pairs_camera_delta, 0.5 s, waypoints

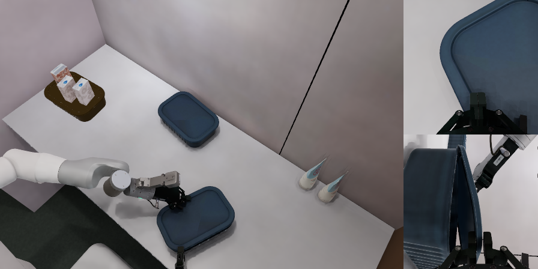R -65 358 977, -6 -85 52, -8 -52 -85, 8. L -49 219 1084, 83 27 49, 3 85 -53, 0. Camera 1120, 0 -53 -85

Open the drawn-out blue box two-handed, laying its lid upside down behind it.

R: position x=+0 y=-3 z=-2 rotation rx=+0.8 ry=+0.0 rz=+0.0 grip=-8 | L: position x=-2 y=+5 z=+3 rotation rx=-0.2 ry=-0.5 rz=+0.7
